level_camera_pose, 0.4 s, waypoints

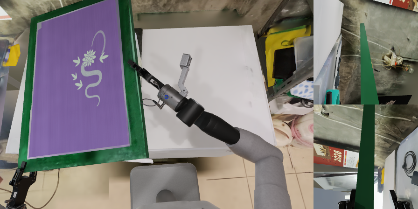R -78 624 350, -73 10 67, 23 97 11, 53. L -472 759 17, 21 -15 97, -22 -97 -10, 32. Camera 854, 0 95 32, 100 0 0
R480656337427510567523597511053 L382690254521485597478403490032

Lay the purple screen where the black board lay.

R521660340431499573508599509010 L413678264547488587492401491000
